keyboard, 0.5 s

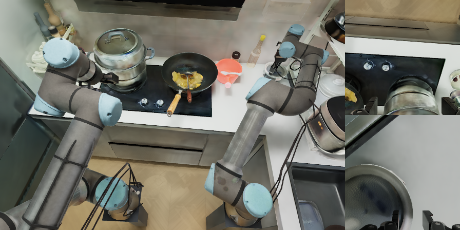R 667 942 957, 0 100 0, -68 0 -73, 36. L -271 607 547, 1 88 47, -100 1 2, 87. Camera 1031, 1 84 55, 100 -1 0

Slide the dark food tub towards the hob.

R> f8 x1
